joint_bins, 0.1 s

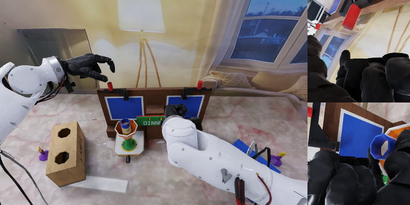R joints -49 -60 27 -109 -106 -28 65, 501 -123 221, 28 -67 -69, -92 -40 2, 30, tips -17 -127 181, -13 -170 182, -18 -134 104, -4 -136 98, 14 -135 95. L joints 45 -45 -61 -77 1 -24 -32, 570 167 378, -23 -94 -26, 97 -24 0, 38, tips 4 128 197, 6 179 186, 1 131 108, 14 131 99, 30 132 94. Camera 84 -9 723, 71 2 -70, 3 -100 0

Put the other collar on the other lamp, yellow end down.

128 121 129 133 128 130 138 0 128 128 128 128 128 128 128 128 128 128 128 128 128 128 128 128 128 128 128 128 128 128 102 128 128 128 128 128 128 128 128 128 128 128 128 128 128 128
